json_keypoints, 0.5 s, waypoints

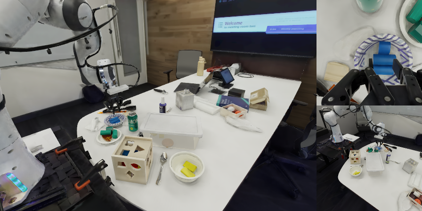R 534 330 95, 1 -17 -99, -100 1 -1, 43. Camera 81 -513 586, 64 63 -44, 69 -72 -2
{"arm": {"points": [532.1, 350.8, 213.4, 565.0, 330.2, 95.6, 502.4, 330.6, 94.7]}}

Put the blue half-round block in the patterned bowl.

{"arm": {"points": [522.8, 347.8, 269.7, 553.6, 327.8, 151.3, 491.2, 328.0, 151.4]}}
